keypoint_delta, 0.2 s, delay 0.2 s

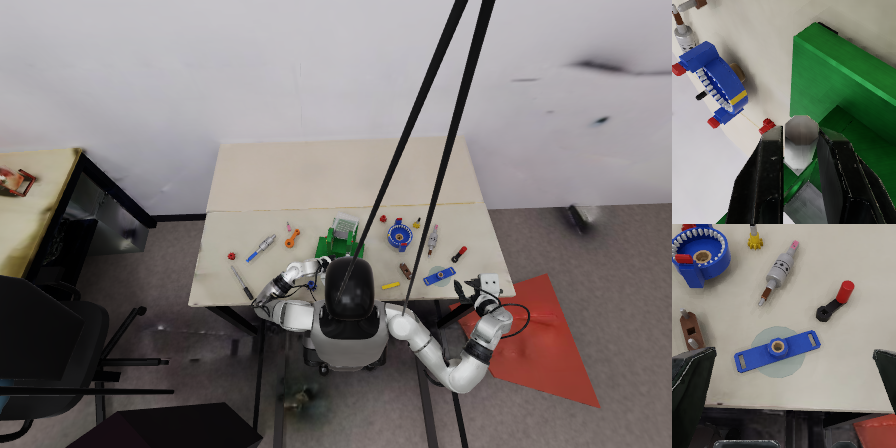R 404 909 301, -8 58 81, 100 0 9, 82. L 22 1034 421, 69 62 37, -70 70 13, 15. Camera 1119, -1 87 49, 100 1 0

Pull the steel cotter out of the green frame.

R500500500 L498500489512489496490510500
